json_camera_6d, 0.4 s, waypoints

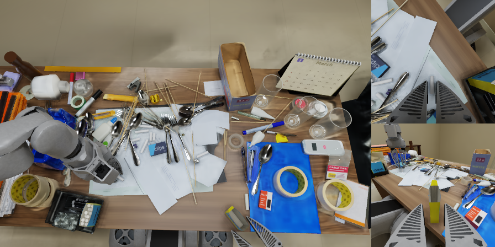R 164 300 695, -55 -48 68, 78 -59 21, 50. L -221 165 771, 18 45 87, -57 77 -28, 20. Camera 812, -1 -34 -94
{"right": {"position": [0.164, 0.300, 0.695], "rotation": [-0.305, -0.647, -0.699, 0.777, -0.594, 0.210], "gripper": 0.050}, "left": {"position": [-0.221, 0.165, 0.771], "rotation": [0.799, 0.451, -0.397, -0.573, 0.770, -0.280], "gripper": 0.020}}

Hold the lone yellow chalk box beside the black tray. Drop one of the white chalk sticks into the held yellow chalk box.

{"right": {"position": [0.157, 0.291, 0.705], "rotation": [-0.304, -0.644, -0.702, 0.777, -0.594, 0.209], "gripper": 0.049}, "left": {"position": [-0.218, 0.170, 0.779], "rotation": [0.799, 0.449, -0.399, -0.573, 0.771, -0.278], "gripper": 0.020}}
